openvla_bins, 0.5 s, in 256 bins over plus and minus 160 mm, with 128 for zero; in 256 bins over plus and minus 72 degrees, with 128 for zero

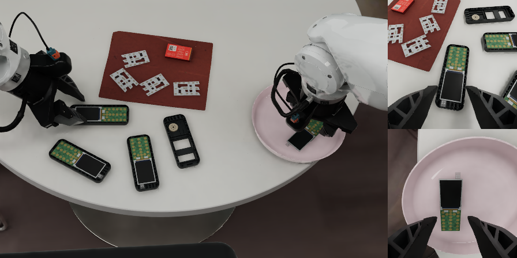R 222 -16 992, 6 39 92, -71 -63 32, 41. L -205 -37 978, 49 34 80, 22 84 -49, 39. Camera 853, 8 -53 -85

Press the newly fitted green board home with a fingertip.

128 128 128 128 128 128 139 159 132 137 128 128 128 0
